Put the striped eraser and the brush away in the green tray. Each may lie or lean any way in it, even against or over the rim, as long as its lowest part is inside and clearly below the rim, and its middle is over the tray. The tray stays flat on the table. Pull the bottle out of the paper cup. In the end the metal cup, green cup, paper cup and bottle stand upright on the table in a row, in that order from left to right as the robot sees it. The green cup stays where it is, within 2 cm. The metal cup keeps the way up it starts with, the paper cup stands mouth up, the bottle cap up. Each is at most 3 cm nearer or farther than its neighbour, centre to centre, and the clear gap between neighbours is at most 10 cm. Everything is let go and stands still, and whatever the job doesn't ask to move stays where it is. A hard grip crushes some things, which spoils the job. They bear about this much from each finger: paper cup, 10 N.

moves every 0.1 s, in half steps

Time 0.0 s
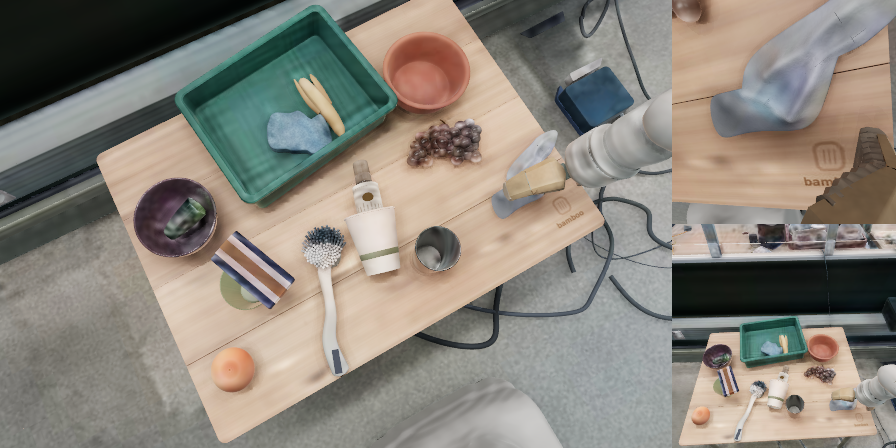C576 R597704321470595500592529526161e655586249

R500486500
R500474500
R480446496500498500500
R461426489500494500500
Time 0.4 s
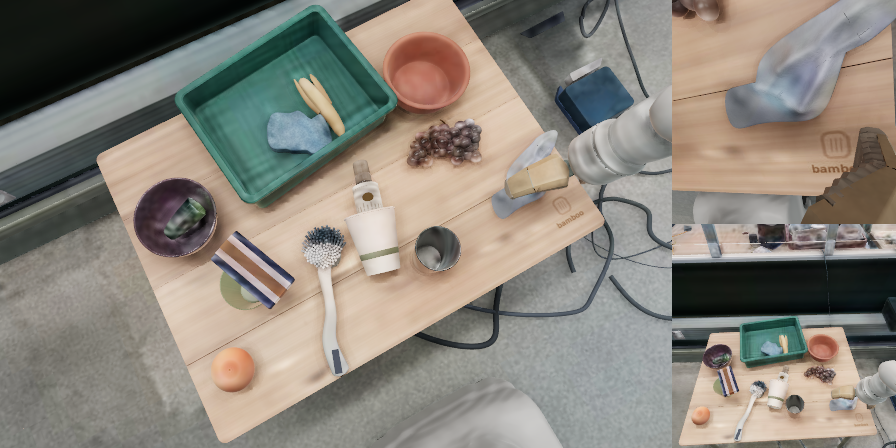C576 R595697320470595498592529526161e653583248

R420436476502488498500
R389456466500484498500
R374466460500480498493
R374470460500480498493
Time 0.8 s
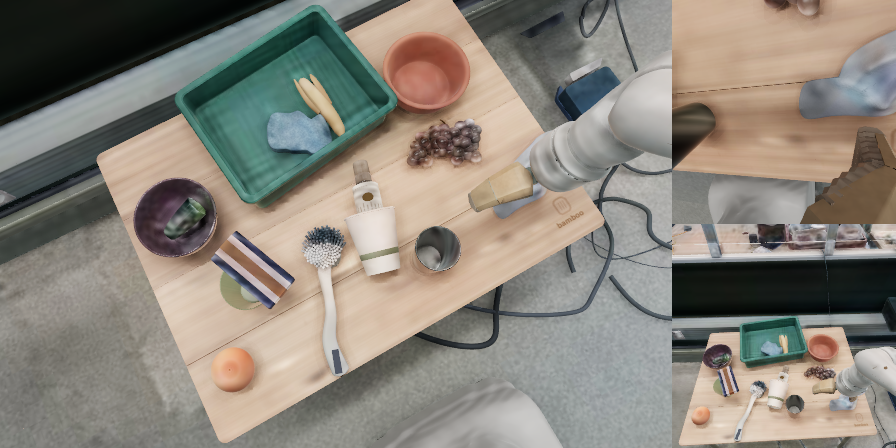C576 R573689313471596495589528535157e645577252

R372474460500480498487
R372478460500480498490
R372484458500478498482
R372486458500478498487
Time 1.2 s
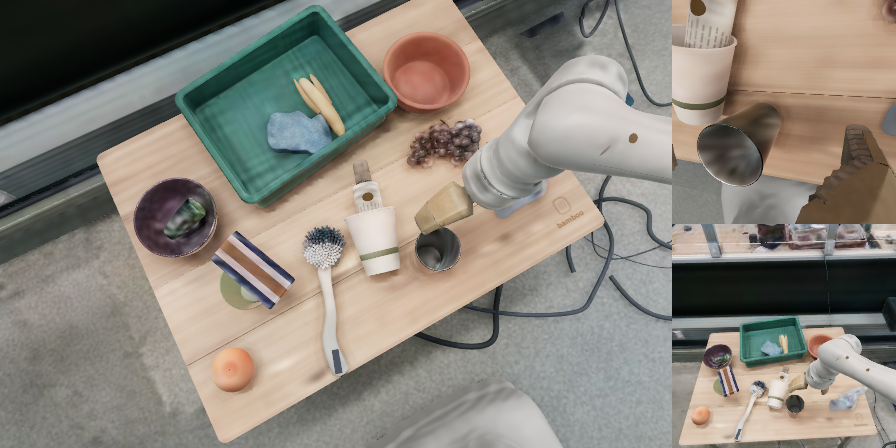C576 R548685305474596491584527546137e633575261

R373488456500478498480
R371488455500478498486
R371488453498478498480
R371488455498478498486
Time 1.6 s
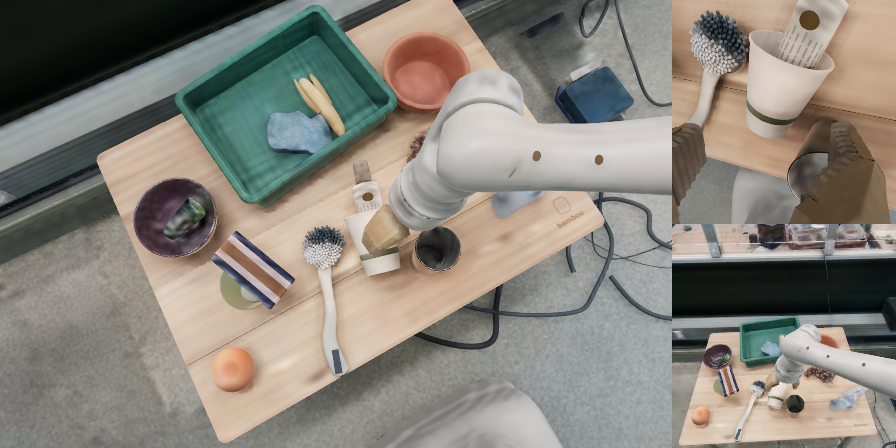C576 R523682296477596487578526557111e616575272

R371492455500478498481
R369492453500478498487
R369494451498478498484
R369498451498478500490
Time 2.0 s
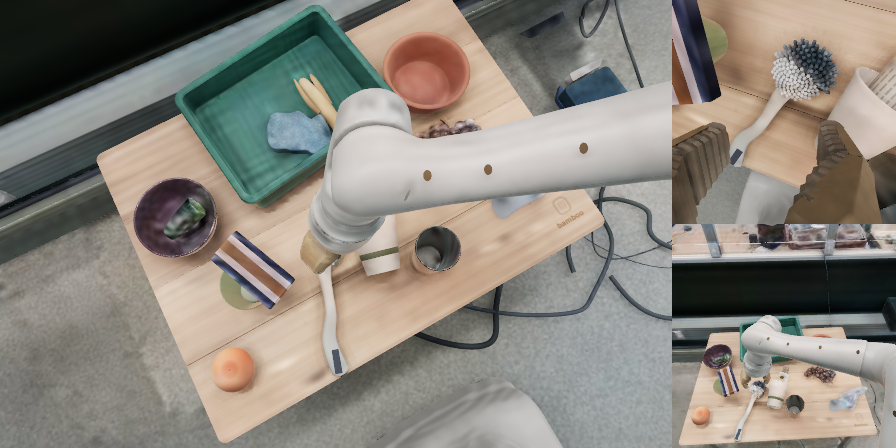C576 R497681287480597484569525568089e595578281

R380502457500480498491
R392504460500482498495
R411504467498486498500
R431506473498488498500
